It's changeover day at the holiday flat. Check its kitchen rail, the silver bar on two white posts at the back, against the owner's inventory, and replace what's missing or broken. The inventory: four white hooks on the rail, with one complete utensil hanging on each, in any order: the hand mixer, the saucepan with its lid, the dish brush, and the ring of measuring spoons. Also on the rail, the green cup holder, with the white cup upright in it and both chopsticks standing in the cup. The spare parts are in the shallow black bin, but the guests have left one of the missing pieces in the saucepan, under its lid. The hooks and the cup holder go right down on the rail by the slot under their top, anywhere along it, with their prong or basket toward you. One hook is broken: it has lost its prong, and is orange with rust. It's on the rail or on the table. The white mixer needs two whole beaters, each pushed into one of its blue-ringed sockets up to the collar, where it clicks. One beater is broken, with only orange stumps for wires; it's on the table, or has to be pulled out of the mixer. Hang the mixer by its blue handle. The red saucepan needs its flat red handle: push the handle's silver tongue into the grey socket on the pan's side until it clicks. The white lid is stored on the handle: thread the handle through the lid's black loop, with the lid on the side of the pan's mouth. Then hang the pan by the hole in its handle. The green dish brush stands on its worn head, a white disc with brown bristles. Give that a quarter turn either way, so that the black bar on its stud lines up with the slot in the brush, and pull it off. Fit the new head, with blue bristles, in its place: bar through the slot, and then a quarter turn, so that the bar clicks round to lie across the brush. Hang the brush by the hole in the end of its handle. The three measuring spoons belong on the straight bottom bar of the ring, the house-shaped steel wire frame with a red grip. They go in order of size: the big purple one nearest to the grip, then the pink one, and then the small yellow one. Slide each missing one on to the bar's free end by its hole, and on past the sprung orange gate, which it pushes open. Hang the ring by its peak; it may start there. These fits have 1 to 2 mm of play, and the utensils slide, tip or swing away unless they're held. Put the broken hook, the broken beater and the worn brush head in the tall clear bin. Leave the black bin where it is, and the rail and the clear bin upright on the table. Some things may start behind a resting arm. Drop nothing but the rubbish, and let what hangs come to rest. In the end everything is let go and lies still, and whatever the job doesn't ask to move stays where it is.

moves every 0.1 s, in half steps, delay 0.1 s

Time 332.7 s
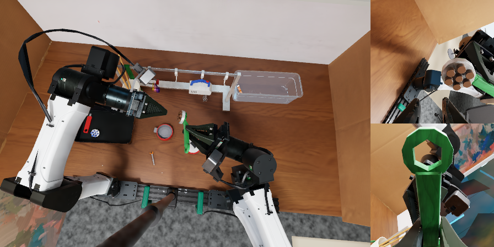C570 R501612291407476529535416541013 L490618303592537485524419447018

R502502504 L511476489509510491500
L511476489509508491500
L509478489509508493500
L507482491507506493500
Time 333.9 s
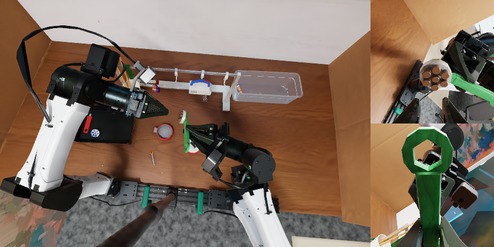C570 R502613291408475530535415540013 L491614302593534483518420443018

L518514482500498500540
L528520475494498503529
L531522471486494505512
L528522479486492505505
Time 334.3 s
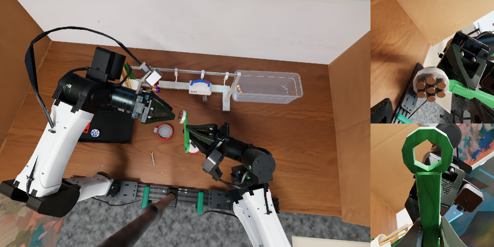C570 R502613291408475530535415540013 L497614300593531482513424437068

L521526486483490508500
L518524496483490510500
L520518504487492507500
L513516507489492507500
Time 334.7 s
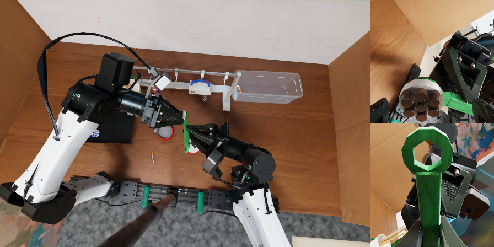C570 R502613291408475530535415540013 L502615298593530481513422439068

L505520508489492507500
L501522508491492507500
L501522508493492507500
L501522506493494507500
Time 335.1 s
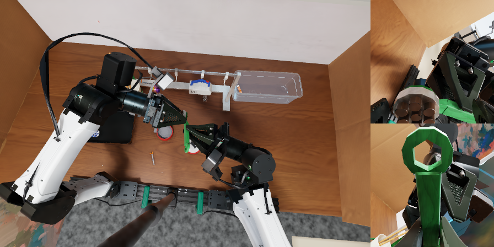C570 R502613291408475530535415540013 L503615298593530481514421441068

L499522506493494507500
L498516504496496504500
L498510504
L498504502
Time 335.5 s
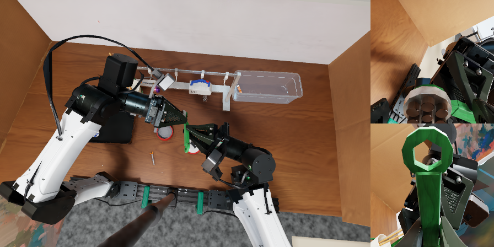C570 R502613291408475530535415540013 L503618299593532482517419444068

hold
hold
L498498498500500500460
L498498498500500500460
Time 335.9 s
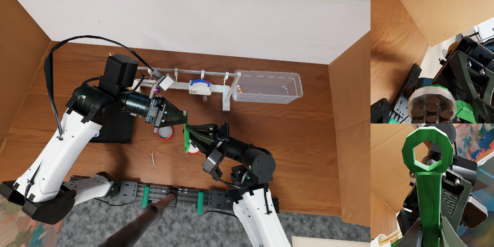C570 R502613291408475530535415540013 L503618299593533483518419444047

L498498498500500500460
L500498498502500500465
L500498498502500500465
L500498498502500500465
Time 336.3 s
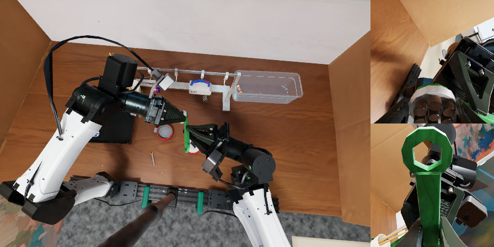C570 R502613291408475530536415539013 L503618299593532483518419444036

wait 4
L500498500484494503490
L500498500468490505490
L502496502437478512490
L502494504409470516490
L502494504389462518490
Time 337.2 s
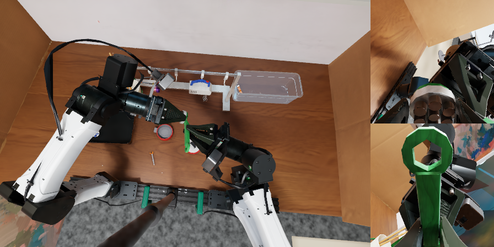C570 R502613291408475530536416540013 L503618300593533483526409469036

L505492506377458521490
L505494506369456522490
L505494508367456522490
L505494508369456522490
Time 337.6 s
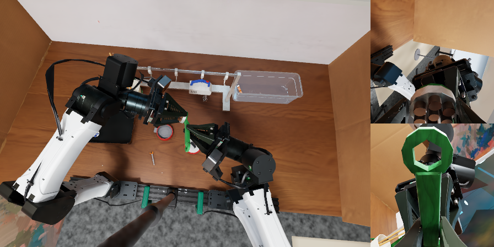C570 R502612292408475531537416540013 L503618300593533484536412530036

L505496508373458522490
R498502496 L502498502393464518490
R500502496 L498498496413472514490
R500500496 L498500496441482510490
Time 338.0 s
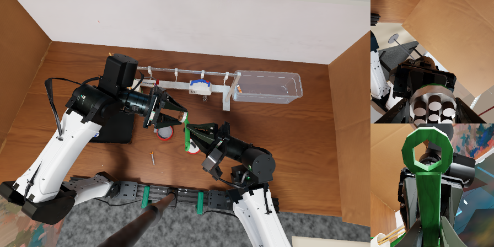C570 R502613292408475531537416539013 L503619301593533484534437570036

R499500494 L498498496462488506490
R499500494 L500498496476494502490
R500500496 L500500496484496501490
L500498498488498501490
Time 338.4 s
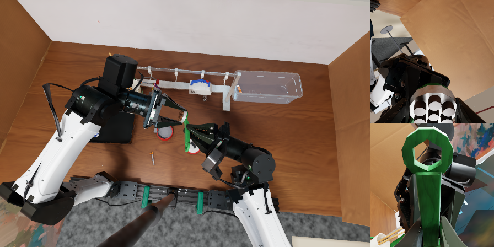C570 R502613292408475530535415539013 L502619300593533485532447578036

L500500498492500499490
hold
hold
hold
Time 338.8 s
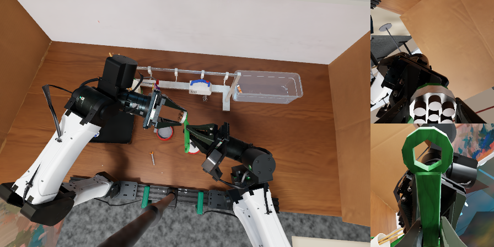C570 R502613291408476530535415539013 L502619300593533485531449580036

hold
L490496503498500498490
L481494508
L476490506
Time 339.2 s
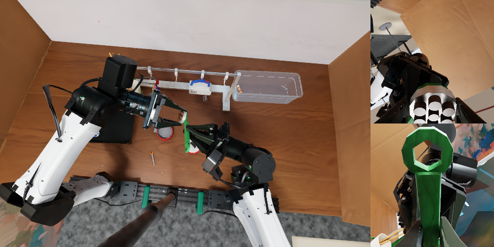C570 R501613291407476528534415541013 L501619300593532483532453582036

R500496502 L475486510
R503494506500506504490 L481484512510500499490
R505494508500508502490 L487482511512502497490
R505496506500506502490 L495482513512502497490
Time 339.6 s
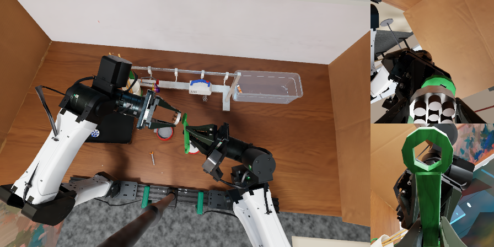C570 R502613291407476529535416541013 L498619299593533482532454583036

R502498504 L497486512510502497490
L499488512510500499490
L499490512508500499490
L499490512508500499490
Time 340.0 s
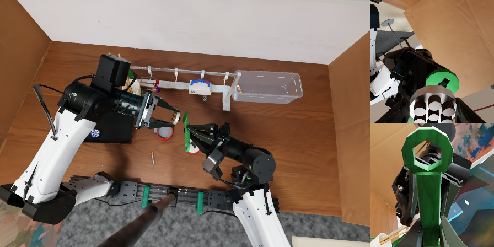C570 R502613292408475531536416540013 L498618299593532482533452582036

L499490512506500499490
L499494510
L501496506
hold
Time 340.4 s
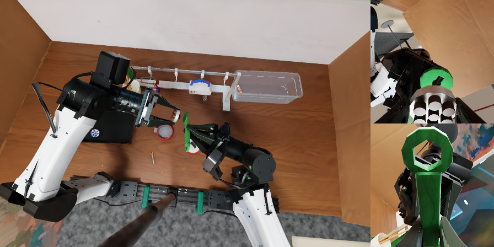C570 R502613292408475531536416540013 L498617301593532483533450580036

hold
hold
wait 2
R511490505490506503490
R521480512480514506490
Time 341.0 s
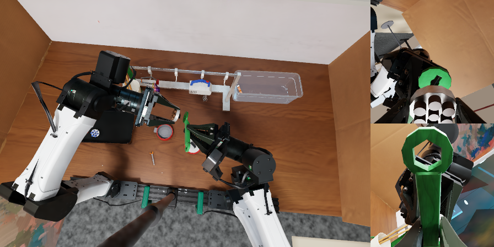C570 R502613292408476532536416541013 L498617301593532483533450580036

R542488524455526510490 L494510505500500504490
R562502536435540516490 L489518509501500508490
R577524533422550521490 L521568508502506518490
R585534524420556525490 L555616505501512528490
